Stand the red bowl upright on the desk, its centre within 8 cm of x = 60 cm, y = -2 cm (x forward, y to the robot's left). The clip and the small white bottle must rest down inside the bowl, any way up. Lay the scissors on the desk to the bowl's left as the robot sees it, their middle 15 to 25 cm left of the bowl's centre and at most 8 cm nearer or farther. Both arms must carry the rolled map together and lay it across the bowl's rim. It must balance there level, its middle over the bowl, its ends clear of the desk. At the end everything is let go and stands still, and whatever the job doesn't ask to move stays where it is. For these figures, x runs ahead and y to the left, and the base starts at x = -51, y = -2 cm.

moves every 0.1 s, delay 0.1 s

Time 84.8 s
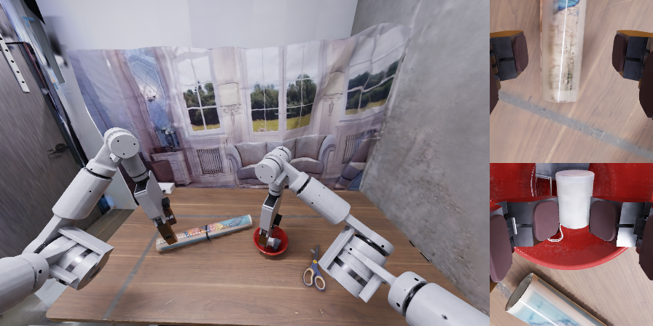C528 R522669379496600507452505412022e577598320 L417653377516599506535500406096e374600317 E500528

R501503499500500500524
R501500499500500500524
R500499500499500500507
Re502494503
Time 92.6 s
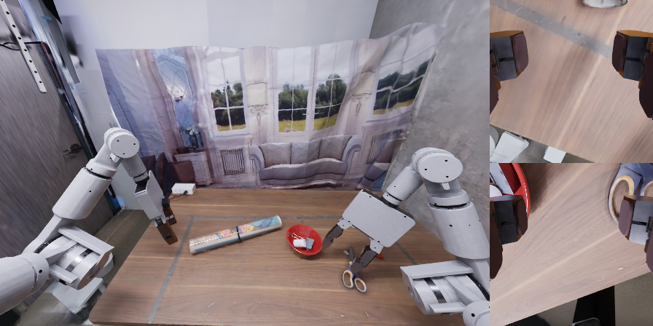C528 R595658357472596501570522432101e640617308 L420653382516599506535500406096e376600323 E500528

R526500487504488500500e518503486
R521500488504491500500e515502487
R517499490503493500500e512502489
R513499493502494500500e508500493
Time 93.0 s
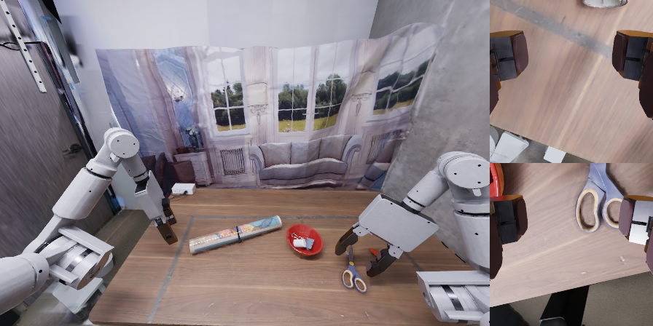C528 R605657352471596502580525446101e647618303 L420653382516599506535500406096e376600323 E500528

R508499496501497500500e504500496
R503500498e502500498
hold
hold
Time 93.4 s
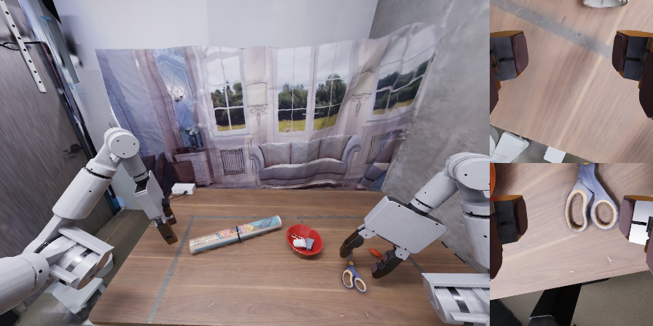C528 R608657350471596502582526449101e649618302 L420653382516599506535500406096e376600323 E500528

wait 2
R499501500500500499500e501498500
R497505500499499496500e504494500
R495511498497498493500e508489501
R494518494496497491500e511486501
R495523489495497490500e512485500
